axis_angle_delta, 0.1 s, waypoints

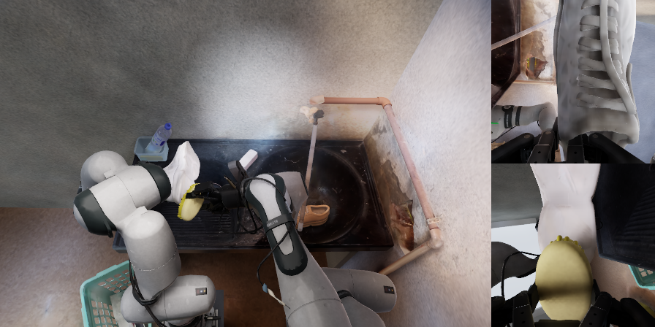R 267 188 281, 8 93 -37, -18 -35 -92, 65. L 349 253 214, -19 -95 24, 14 22 97, 14. Camera -132 36 1102, 55 -2 -84, -5 -100 -1

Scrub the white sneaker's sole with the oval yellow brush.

right position: 3.8 -0.9 -0.8; rotation: -0.29 -0.22 -0.93 5.1; gripper: 2.5
left position: -0.1 0.0 0.0; rotation: 0.82 -0.46 0.33 0.3; gripper: 0.0
